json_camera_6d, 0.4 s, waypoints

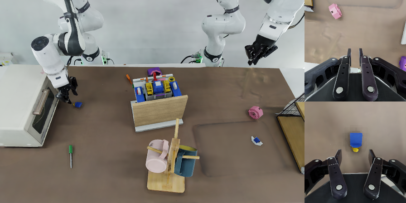R -423 -18 1006, 3 61 79, -30 76 -58, 55. L 442 -175 836, -2 58 82, -99 10 -9, 19. Camera 884, 2 -58 -81
{"right": {"position": [-0.423, -0.018, 1.006], "rotation": [0.954, 0.216, -0.210, -0.299, 0.760, -0.576], "gripper": 0.055}, "left": {"position": [0.442, -0.175, 0.836], "rotation": [0.134, 0.811, -0.569, -0.991, 0.100, -0.090], "gripper": 0.019}}

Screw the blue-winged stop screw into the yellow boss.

{"right": {"position": [-0.419, -0.014, 1.004], "rotation": [0.952, 0.206, -0.226, -0.300, 0.768, -0.565], "gripper": 0.056}, "left": {"position": [0.443, -0.177, 0.837], "rotation": [0.131, 0.809, -0.573, -0.991, 0.095, -0.092], "gripper": 0.018}}
